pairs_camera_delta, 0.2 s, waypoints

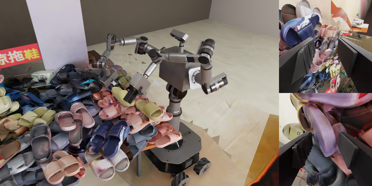R -224 -57 1773, 9 48 88, -62 71 -33, 47. L -67 41 1259, -59 81 -2, -38 -30 -88, 40. Camera 1197, 0 -83 -56

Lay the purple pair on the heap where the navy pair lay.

R: position x=+0 y=+1 z=+2 rotation rx=+0.0 ry=+0.0 rz=+0.1 | L: position x=+0 y=+3 z=+3 rotation rx=-0.5 ry=+0.2 rz=-0.2 grip=+1
